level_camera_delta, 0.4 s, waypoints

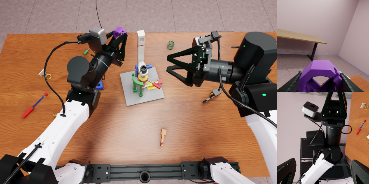R 91 376 233, -96 13 25, 15 99 5, 62. L -59 420 370, 51 -17 85, 80 -28 -53, 41. Camera 795, 1 93 38, 100 -1 0

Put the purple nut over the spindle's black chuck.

R497492495503498501501 L566468401531532503459
